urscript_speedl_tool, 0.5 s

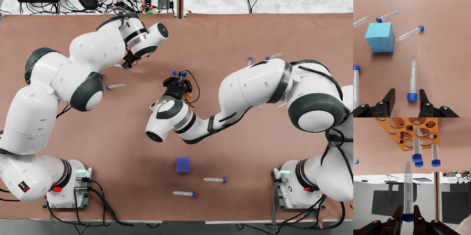R 18 834 512, 29 32 90, -96 5 29, 20. L -294 978 687, -66 75 8, 14 2 99, 41. Camera 1045, -1 94 35, 100 1 0

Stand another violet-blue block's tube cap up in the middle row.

speedl(in_tool([0.000, 0.000, -0.001, 0.00, 0.01, -0.01]), a=5) # right
rq_move(254) # right
speedl(in_tool([0.001, 0.000, 0.000, -0.01, 0.00, 0.00]), a=5) # left
rq_move(136) # left
